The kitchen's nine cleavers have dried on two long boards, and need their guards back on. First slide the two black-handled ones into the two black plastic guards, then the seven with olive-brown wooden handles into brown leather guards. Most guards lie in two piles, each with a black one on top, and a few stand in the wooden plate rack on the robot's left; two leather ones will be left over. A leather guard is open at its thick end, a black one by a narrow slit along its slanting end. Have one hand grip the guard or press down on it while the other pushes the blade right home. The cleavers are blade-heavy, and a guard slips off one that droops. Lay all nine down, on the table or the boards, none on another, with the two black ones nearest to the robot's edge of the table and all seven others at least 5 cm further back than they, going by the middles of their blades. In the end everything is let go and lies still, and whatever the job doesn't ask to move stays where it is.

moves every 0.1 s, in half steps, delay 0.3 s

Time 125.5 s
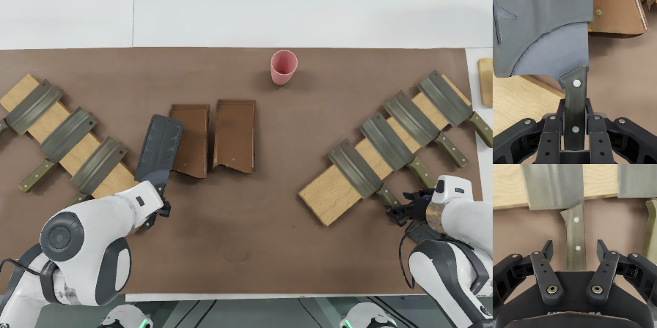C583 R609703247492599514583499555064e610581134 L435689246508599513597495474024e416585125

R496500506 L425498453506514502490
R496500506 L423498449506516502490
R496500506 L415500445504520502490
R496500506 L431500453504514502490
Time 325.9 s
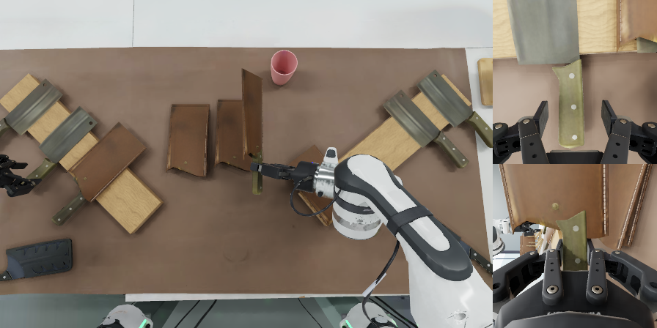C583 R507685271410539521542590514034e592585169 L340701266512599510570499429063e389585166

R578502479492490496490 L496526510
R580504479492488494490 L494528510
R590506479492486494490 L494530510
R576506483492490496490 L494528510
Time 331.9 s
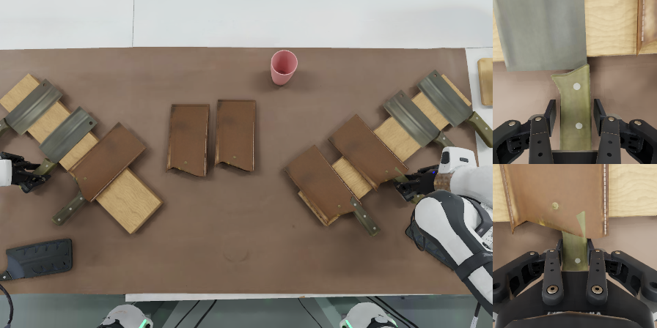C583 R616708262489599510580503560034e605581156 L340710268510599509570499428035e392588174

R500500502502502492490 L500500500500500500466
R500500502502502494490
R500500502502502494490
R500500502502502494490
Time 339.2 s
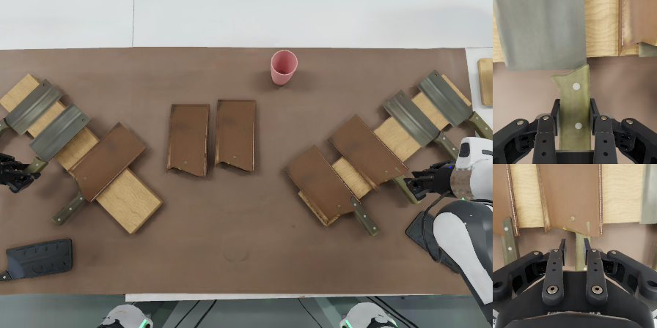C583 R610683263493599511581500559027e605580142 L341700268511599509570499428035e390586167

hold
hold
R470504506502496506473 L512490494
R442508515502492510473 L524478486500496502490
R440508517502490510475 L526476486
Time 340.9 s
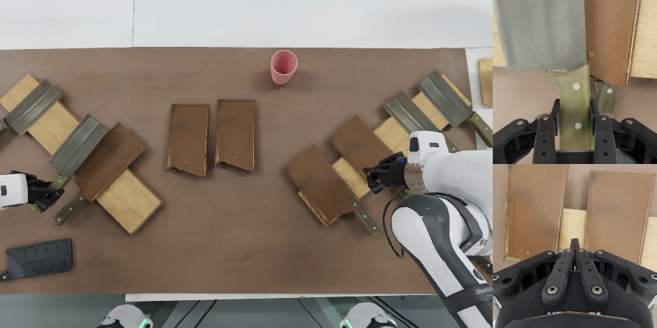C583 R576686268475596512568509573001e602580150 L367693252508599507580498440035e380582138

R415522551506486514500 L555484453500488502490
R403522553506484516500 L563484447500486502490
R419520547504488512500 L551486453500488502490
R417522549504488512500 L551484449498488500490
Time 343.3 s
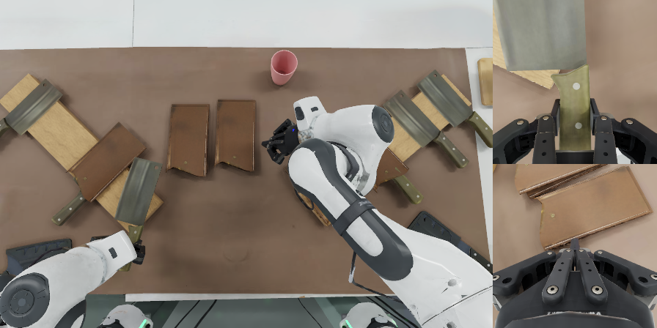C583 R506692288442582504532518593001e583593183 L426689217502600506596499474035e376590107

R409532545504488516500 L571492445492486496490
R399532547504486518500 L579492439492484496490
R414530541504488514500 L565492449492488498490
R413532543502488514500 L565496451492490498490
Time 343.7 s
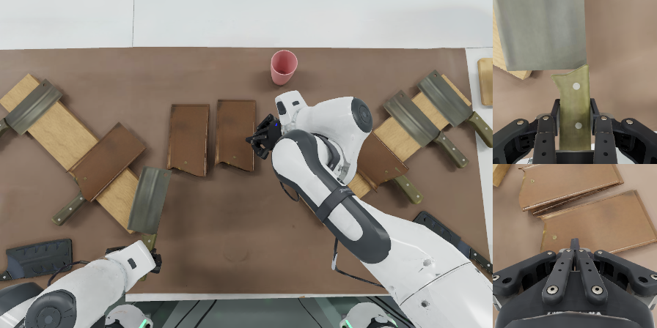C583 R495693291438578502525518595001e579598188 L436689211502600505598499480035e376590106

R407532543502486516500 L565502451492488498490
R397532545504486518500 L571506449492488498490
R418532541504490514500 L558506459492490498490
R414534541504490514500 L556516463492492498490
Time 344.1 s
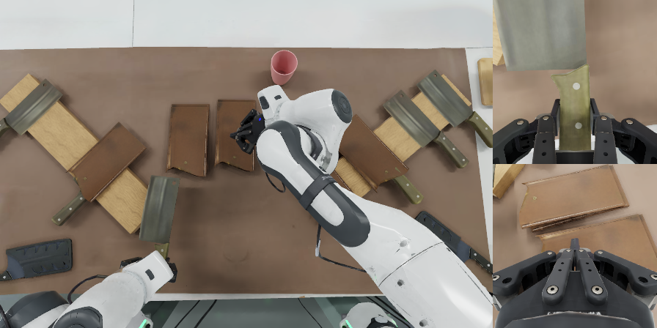C583 R483694294434575498518518597001e575604194 L444689205502600505599499485035e376591106

R408534541502488516500 L558528467490490498490
R410532539502488516500 L556532469490492498490
R404534541504486518500 L556544481490492498490
R401538543504486518500 L554550493490492498490
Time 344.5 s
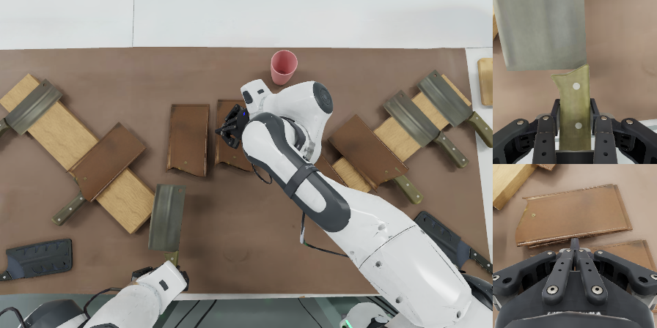C583 R473695297431572495512518598001e571612200 L450690200502600505599498490035e376590108

R422536537504490514500 L544542499490494498490
R428540535504492514500 L534540512490496498490
R434544531504492512500 L528538524490498498490
R444552527502492510500 L524532530490498498490
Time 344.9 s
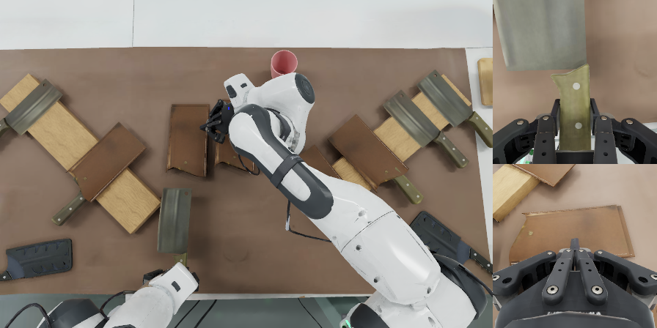C583 R462696301427568492505517598001e567622205 L455696200502600505600498492035e379588111

R454560523502494510500 L518528534490498498490
R466556518502496508500 L516518528490498500490
R476556514502498506500 L514510520492500500490
R480552510 L514504514492502500490
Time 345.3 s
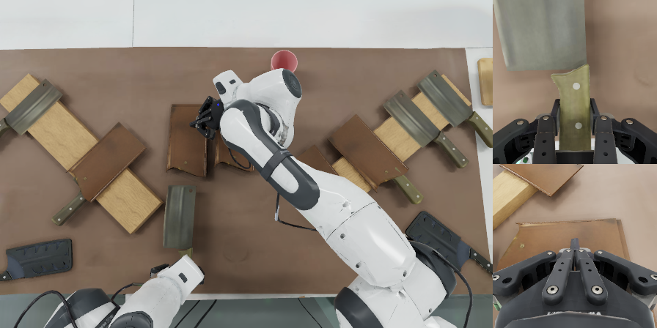C583 R456698303425566490502517599001e564629207 L456700202503600505600498493035e383585116

R484550508 L512502510494502500490
R484546506 L510500510494502500490
R484546506 L510502510494502500490
R484546506 L510502508494502500490
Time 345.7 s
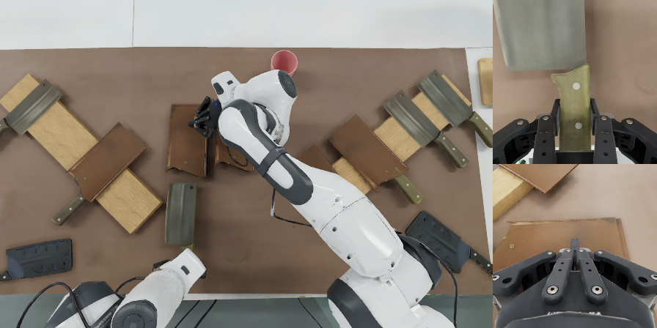C583 R455703304425565490501517599001e563634209 L457701204503600504600498494035e385584119

R484548506 L510502508494502500490
R484548508 L510502508494502500490
R484542508 L510502508494502500490
R484536508504500506500 L510502508494502500490
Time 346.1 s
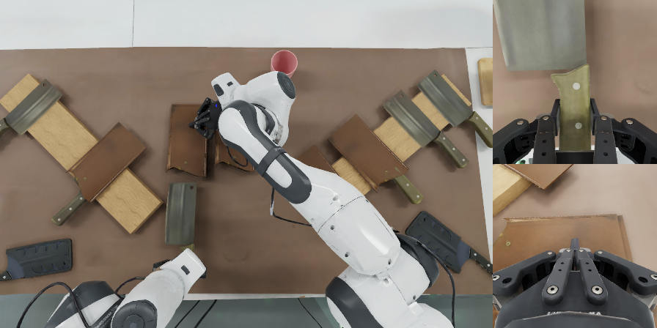C583 R455705304425566489501517599001e563635209 L457701204503600504600498494035e385584119

R484532508504500506500 L508502508494502500490
R484530508 L508504504494502500490
R484530508 L506504498
R484530508 L506502494
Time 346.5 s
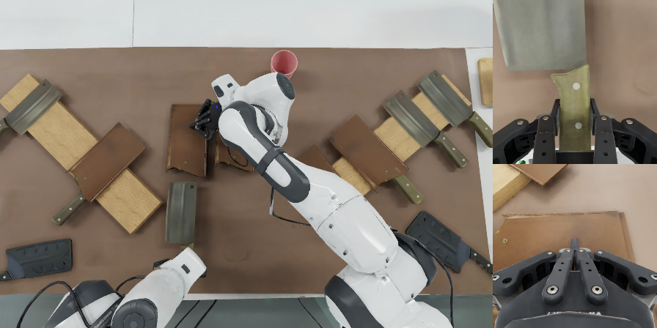C583 R455706304425566489500517599001e563636210 L457700205503600503600498494035e386584120

R484530508 L504500492
R488530508 L504498492
R490522508 L504498492
R496518506 L504498492
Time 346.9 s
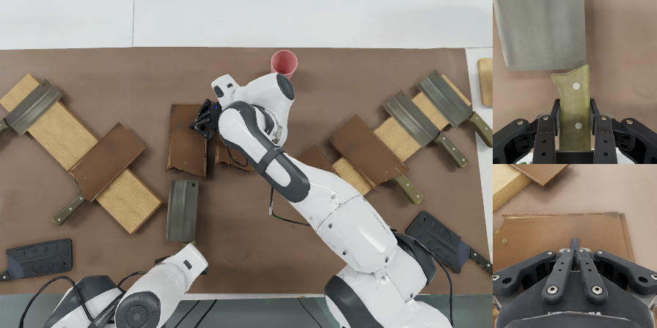C583 R454708304424564489500516599001e562637210 L458701206502600502600498493035e387583121

R498516502 L504498492
R500516500 L504498492
R500516500 L502498492
R500516500 L500498494
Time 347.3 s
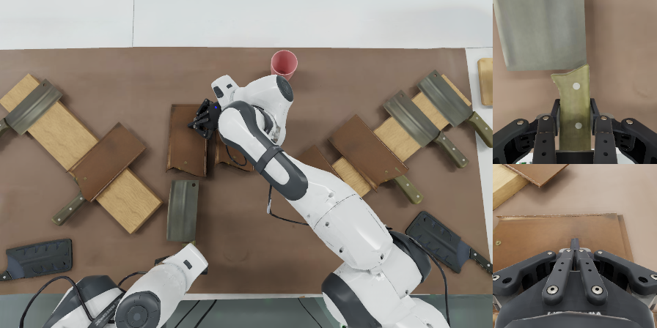C583 R453708305423563490500516599001e562639210 L458701206503600502600498493035e387583121

R500516500
R500516500
R500516500
R500516500
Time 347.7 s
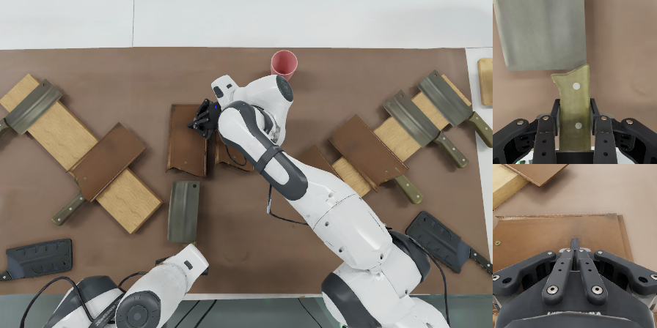C583 R453708305423563490500516599001e562639210 L458701205503600501600497493035e388583121

R500516500
R500516500
R500516500
R500514500 L500502504
R500514500 L502504508502498500490
R500514500 L502504518
R500514500 L504506526
R500514500 L504508534
R500514500 L504512540
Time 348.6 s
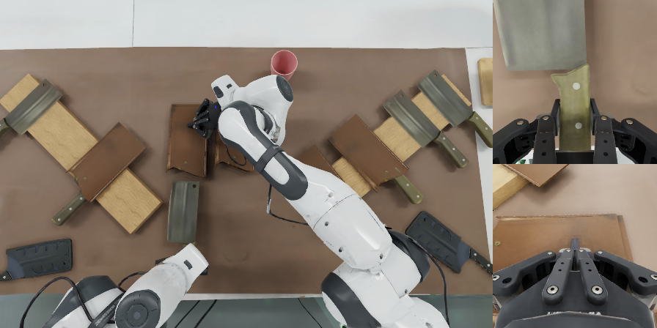C583 R453708305423563490500516599001e562639210 L458701205503600501600497493035e388583121

R500514500 L505514544
R502514500 L505516546
R502514500 L503516546
R502514500 L501514548
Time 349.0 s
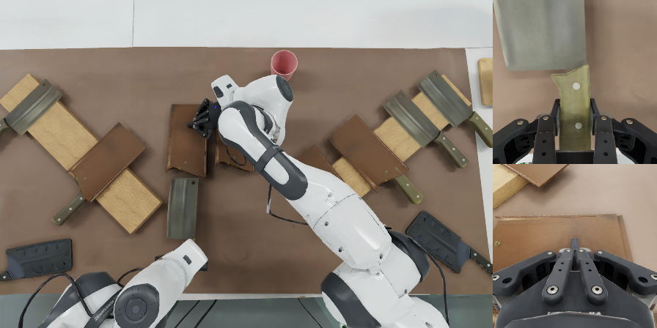C583 R453708305423563490500516599001e562639210 L458701209503600501600497494035e390583123

R502514500 L499514548
R502514500 L499514548
R502514500 L497514544
R502514500 L494512540
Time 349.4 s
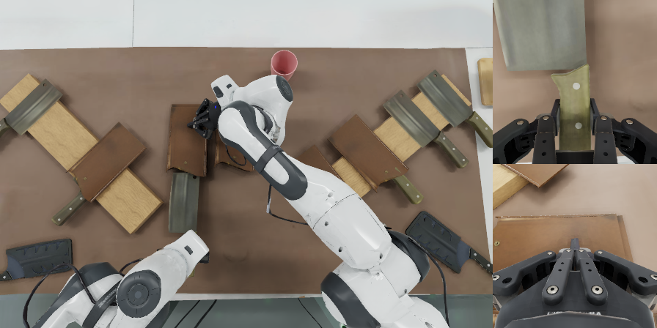C583 R453708305423563490500516599001e562640210 L459702213504600500600496495035e393582127

R502514500 L494512538
R502514500 L492512538504502504490
R502514498 L490512540504502504490
R502514498 L490514538504502506490
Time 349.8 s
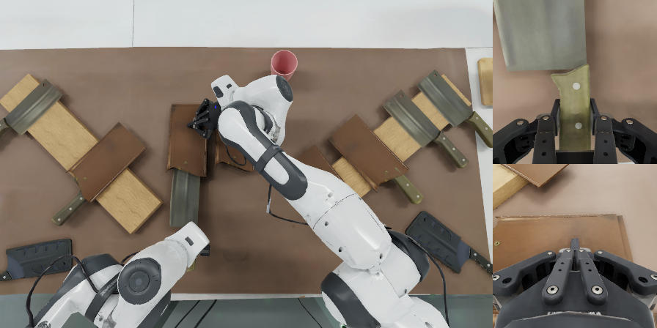C583 R453708305423563490500516599001e562640210 L460702216505600499600495495035e394581131

R502514498 L490514532506502506490
R502514498 L490514526506502506490
R502514498 L490514522506502506490
R502514498 L490512520504502504490
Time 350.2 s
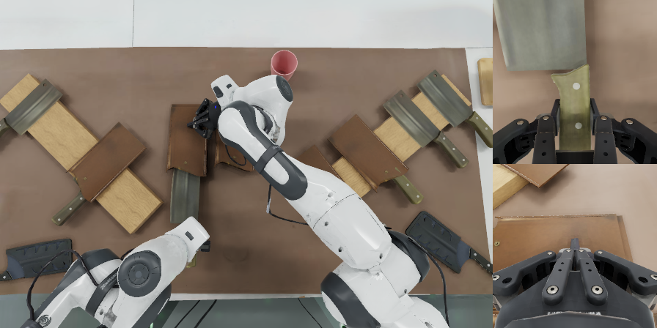C583 R453708305423563490500516599001e562640210 L460702219505600499600495495035e395581133

R502514498 L490512520504502504490
R502514498 L490512518504502504490
R502514498 L490512518504502504490
R502514498 L490512518504502504490
R502514498 L490512518504502504490
R502514498 L490512518504502504490
R502514498 L494512514504502504490
R502514498 L498508508
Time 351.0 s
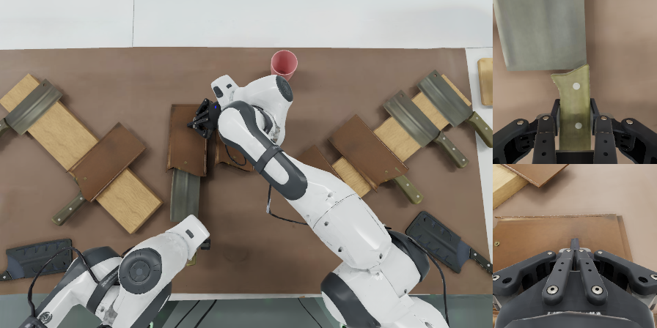C583 R453708305423563490500516599001e562640210 L459703220504600500600496495035e396581134

R502514498 L502504502
R502514498
R502514498
R502514498 L502500496
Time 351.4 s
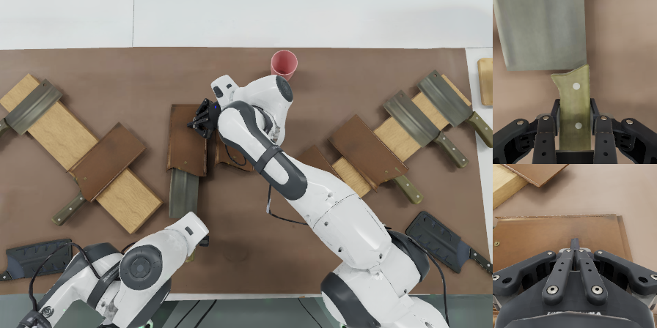C583 R453708305423563490500516599001e562640210 L458704222503600501600497494035e396581135

R502514498 L502500496
R502514498 L502500496
R502512498
R502512498
R502512498
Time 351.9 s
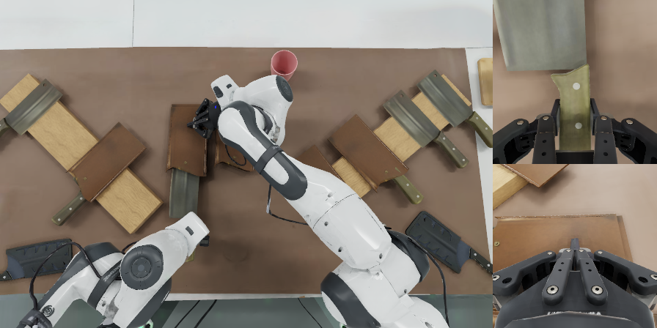C583 R453708305423563490500516599001e562640210 L458704222503600501600497494035e396581135

R502512498
R502512498
R502512498
R502512498
R502512498
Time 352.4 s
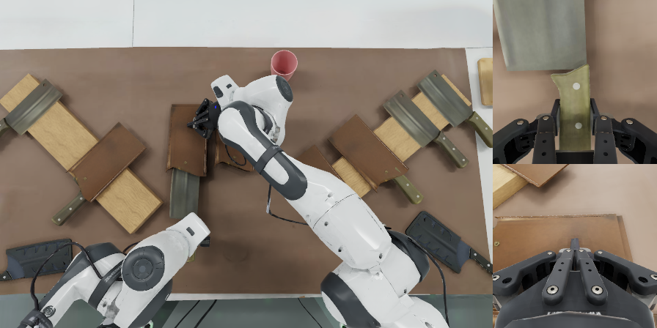C583 R453708305423563490500516599001e562640210 L459704222503600501600497494035e396581136

R502512498 L498502518
R502512498 L498504534
R502512498 L499508560
R502512498 L503510580
R502512498 L503512594
R502512498 L503514600
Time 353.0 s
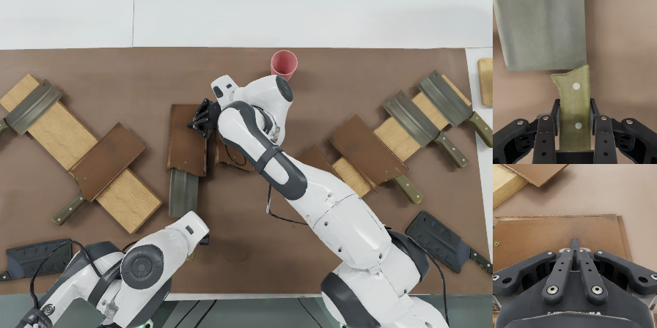C583 R453708305423563490500516599001e562640210 L458704225503600502600497495035e398581139

R502512498 L503514602498506500490
R502512498 L503514602498506500490
R502512498 L503512600498506500490
R502512498 L501512594498506500490
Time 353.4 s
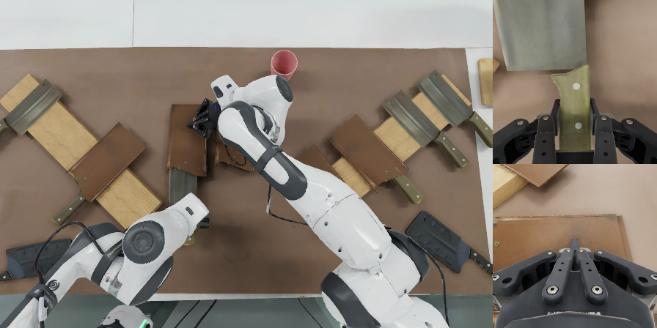C583 R453708305423563490500516599001e562640210 L458706236503600502600497496035e401581147

R502512498 L501508570498506500490
R502512498 L501506560498506500490
R502512498 L499504552498506500490
R502512498 L498500540498506500490
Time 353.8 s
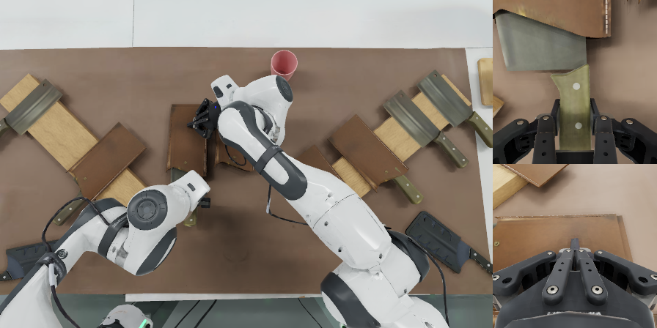C583 R453708305423563490500515599001e562640210 L458708250503600502600497496035e405583157

R502512498 L496500538498506500490
R502512498 L496500536498506500490
R502512498 L496498528498506500490
R502512498 L496498528496506500490
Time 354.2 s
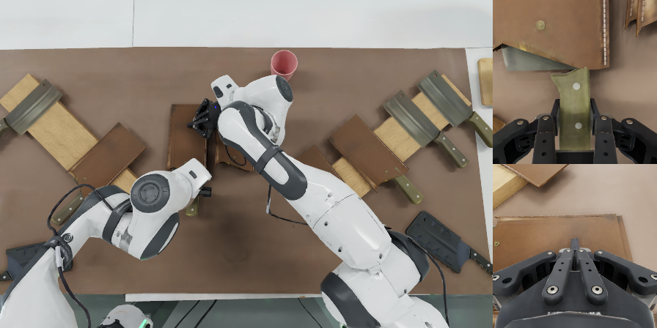C583 R453708305423563490500515599001e562640210 L458708255503600503600497496035e407584161

R502512498 L496498526496506500490
R502512498 L494500530498506500490
R502512498 L494502530498506500490
R502512498 L494502530496506500490
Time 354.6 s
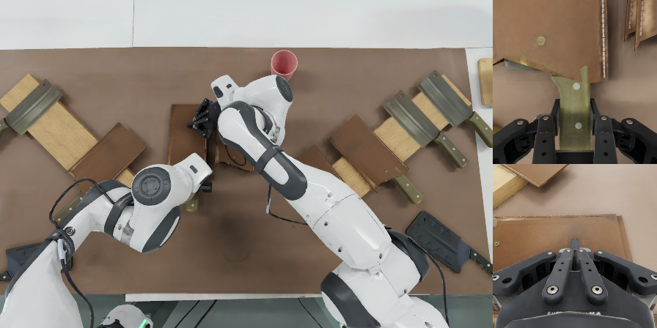C583 R453708305423563490500515599001e562640210 L459709258503600503600497495035e408585164

R502512498 L496500528496506500490
R502512498 L496500522
R502512498 L496500514
R502512498 L496500510
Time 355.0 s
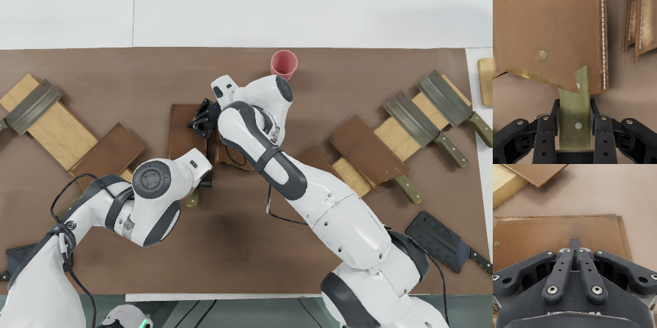C583 R453708305423563490500515599001e562640210 L459709261503600503600497495035e409586165

R502512498 L496500508
R502512498 L496500508
R502512498 L496500508
R502512498 L496500508
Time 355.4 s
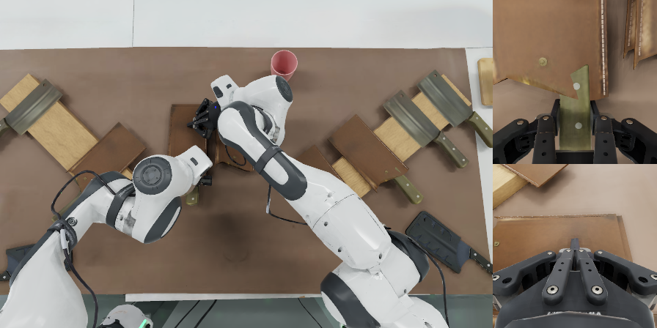C583 R453708305423563490500515599001e562640210 L459709262503600503600497495035e409586166

R502512498 L496500508
R502512498 L496500508
R504512498 L498502508
R504512496 L502502508
R504514496 L504504506
R504512494 L506502506
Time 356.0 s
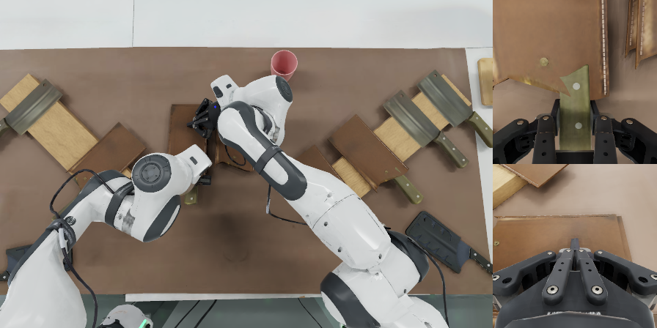C583 R452708305423563491501515599001e561640210 L458708262502600501600498493035e409586167

R506512494 L506502506
R506512494 L506502506
R504498496 L504500504
R502484496 L500500502500500500490
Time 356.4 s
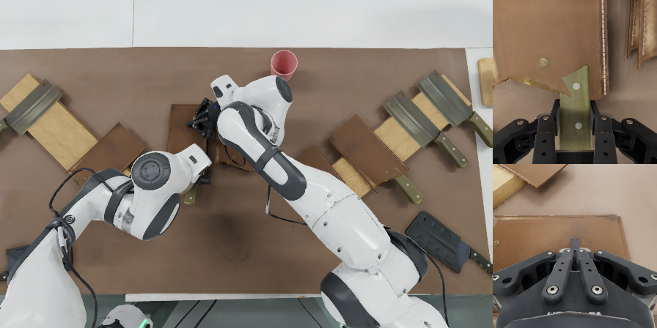C583 R452708306423563491501515599001e561640210 L457709262502600501600498492035e409587167

R502470498
R502456498498500500500
R508444498
R518434500 L502500494
R546426497496502498500 L502492492500498492490
R574420495494504496500 L504486494500496484490
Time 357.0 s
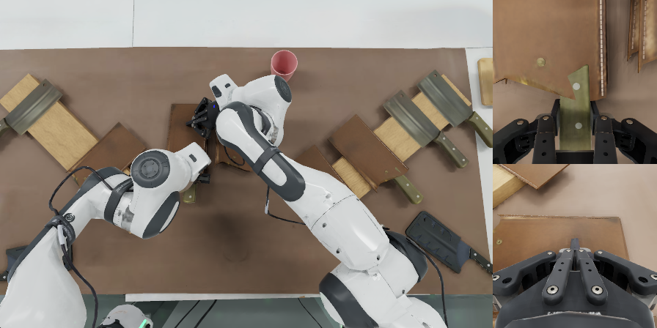C583 R452707306423563492501513599001e561639210 L457709264502600501600498492035e409587168

R592418489492504496500 L504480494500496476490
R608426477490506494540 L504474494500496470490
R616436467490508492540 L502472490500496468490
R620446459490508490540 L502470486502494468490
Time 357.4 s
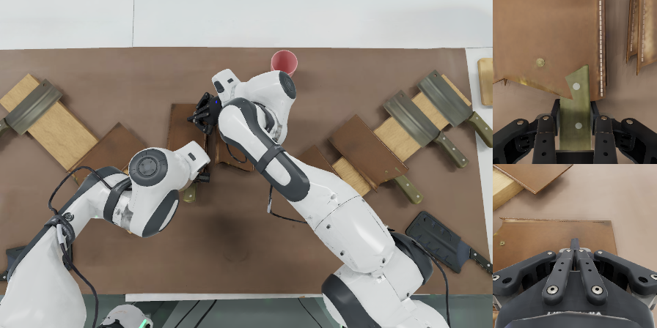C583 R456702309423564495503512599001e563635209 L458708264506600500600494493035e409587168

R593456455492504492540 L502474482502494476490
R595458455492506490536 L500474480502494476490
R597460455492508490523 L500470480502494472490
R607458457492510490511 L500468480502494468490
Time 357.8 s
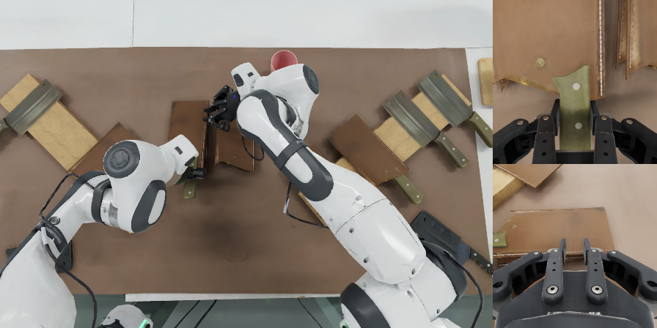C583 R470697310425567497508514599040e568624207 L458705266520598500598480494035e407586167

R590460461494508492500 L496472478502496474490
R592458459494508492500 L496472478502494474490
R596458459494510492500 L498470478502494472490
R606458459494512490500 L498466478502494470490
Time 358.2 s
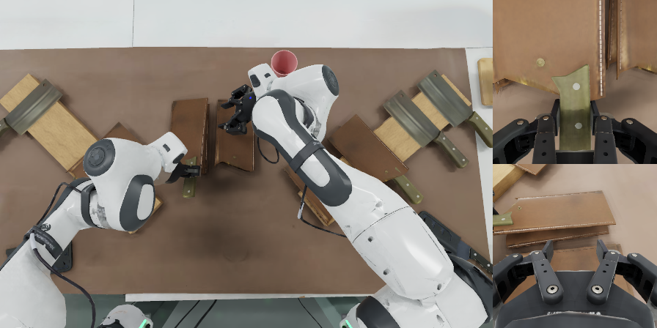C583 R483695308429570499513516598064e573615203 L458703267533594500594467496035e406586166

R588460459494510492500 L496470476502494476490
R591458457494510492500 L496468476500494476490
R595460455494510490500 L496466476500494474490
R605460455492512488500 L496464476500494470490
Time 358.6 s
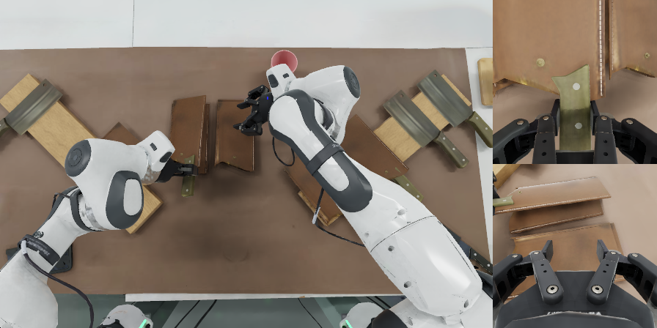C583 R495693307431573501519516597064e576608199 L458701268544590501590456497035e404585165

R587464457494508490500 L496468474500494476490
R591462455492510490500 L494468474500494476490
R595464453492510488500 L496468476500494474490
R607462453490512486500 L496466476500494470490
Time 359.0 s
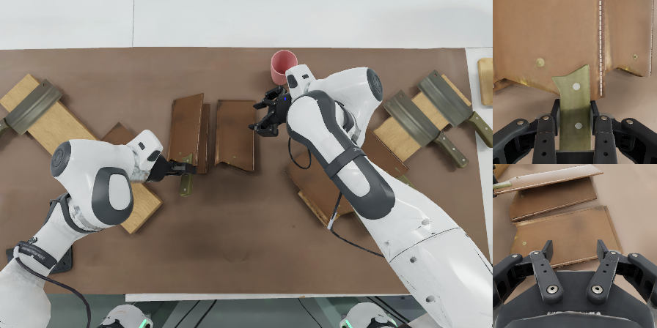C583 R505691307434575504523516596064e579604195 L457699268552585501585448498035e403585165

R585464453492510490500 L496470476500494476490
R587462451492510490500 L496470476500494478490
R591464447490510488500 L498468476500494476490
R603464447490512488500 L498466476500494472490
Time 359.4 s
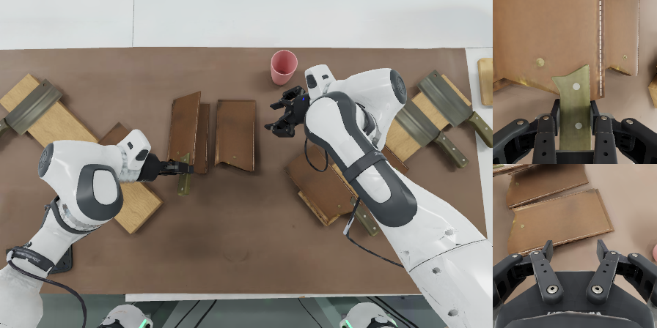C583 R517689307437578507529515595064e583599192 L456697269561579502579439499035e402585165

R583464449490508490500 L498470476500494476490
R587464447490508490500 L498472478500494478490
R591464447490510490500 L500472478500494476490
R601464447488512488500 L500470480500494474490
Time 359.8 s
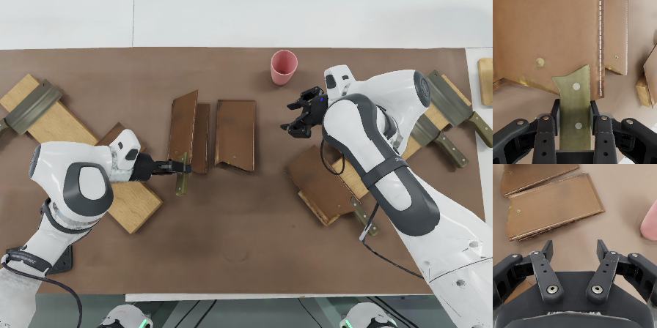C583 R530687305442581509535514593064e586595188 L454695269568573502573432501035e401585165

R607462445488512488500 L496470480500494472490
R609460443488512490500 L496470482500492470490
R593462443490512492500 L498474484502492474490
R587464443490512492500 L498474488502494474490
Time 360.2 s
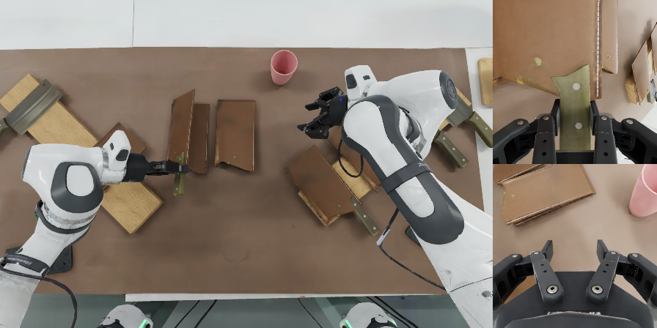C583 R541685305446584510539514591064e589593185 L453693269574567503567426502035e400585165

R579468443490510490500 L500474490502494474490
R565470445490508492500 L500476490502494476490
R559470447490508494500 L502474492508494482490
R553472449492508494500 L506472494514496486490
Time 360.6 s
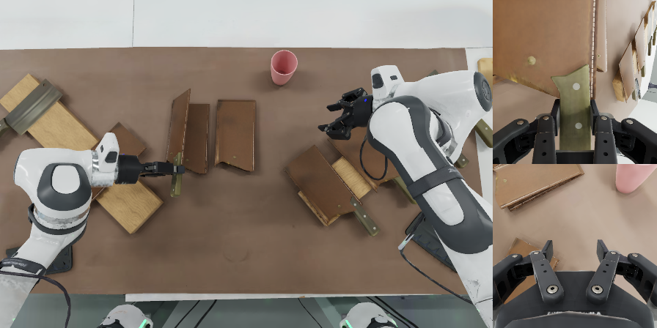C583 R554683303450586512545514588064e592590181 L452691268581559504559419503035e399585166

R545474451492506496500 L508470492516496490490
R539476450492506496500 L508466492520496492490
R535476452492506496500 L506464490522494492490
R533476452492504496500 L506462488522494492490
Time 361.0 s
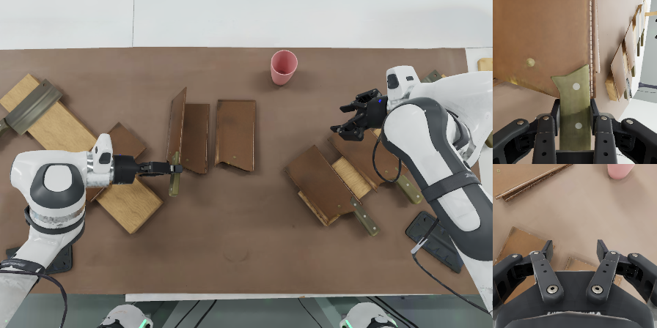C583 R562681303453587513548513587064e594589179 L451690269584555506555416499035e398585166

R531476452492504496500 L506460484522494494490
R525476452492504498500 L506462482516494494490
R519478452492504498500 L508460484520494494490
R515478454492502498500 L508458484524494494490
